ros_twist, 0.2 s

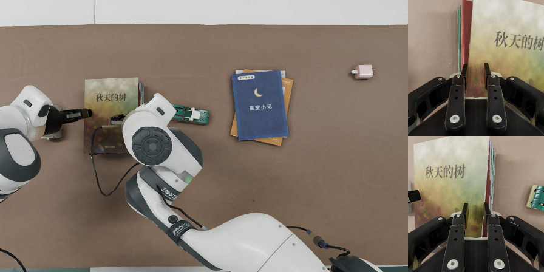R 600 214 101, 33 34 -88, 7 -94 -33, 26. L 612 366 86, 29 -32 -90, 7 -93 36, 26. Camera 455 11 861, 11 0 -99, -1 -100 0

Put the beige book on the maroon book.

right_twist: {linear: {x: 0.016, y: 0.015, z: -0.039}, angular: {x: 0.02, y: -0.01, z: 0.04}}
right_gripper: {position: 0.026}
left_twist: {linear: {x: -0.010, y: -0.010, z: -0.011}, angular: {x: -0.01, y: 0.00, z: 0.01}}
left_gripper: {position: 0.026}
